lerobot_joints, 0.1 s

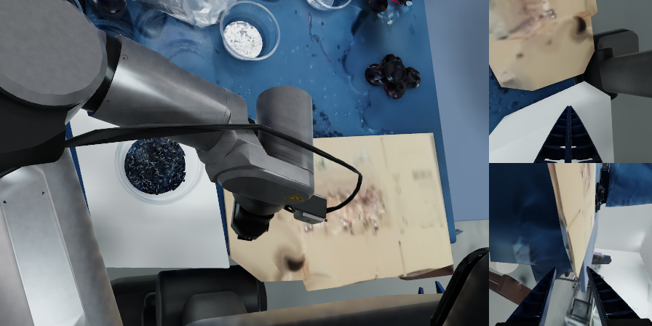R joints 32 -33 28 -28 138 80 22, -8 -517 22, 89 -28 -37, 35 -11 93, 50. L joints -93 38 -90 -118 -87 -61 -86, 185 -3 167, -22 -14 -97, -96 22 18, 0. Camera 161 205 834, 16 -31 -94, -5 -95 31
{"right_j1.pos": 32.3, "right_j2.pos": -33.1, "right_j3.pos": 27.7, "right_j4.pos": -28.3, "right_j5.pos": 137.9, "right_j6.pos": 80.4, "right_j7.pos": 22.1, "right_grip.pos": 49, "left_j1.pos": -93.2, "left_j2.pos": 38.1, "left_j3.pos": -90.1, "left_j4.pos": -118.4, "left_j5.pos": -87.4, "left_j6.pos": -61.2, "left_j7.pos": -85.7, "left_grip.pos": 0}

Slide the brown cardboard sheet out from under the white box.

{"right_j1.pos": 32.3, "right_j2.pos": -33.1, "right_j3.pos": 27.7, "right_j4.pos": -28.3, "right_j5.pos": 137.9, "right_j6.pos": 80.4, "right_j7.pos": 22.1, "right_grip.pos": 49, "left_j1.pos": -85.6, "left_j2.pos": 46.3, "left_j3.pos": -88.1, "left_j4.pos": -129.7, "left_j5.pos": -90.1, "left_j6.pos": -59.7, "left_j7.pos": -83.7, "left_grip.pos": 0}
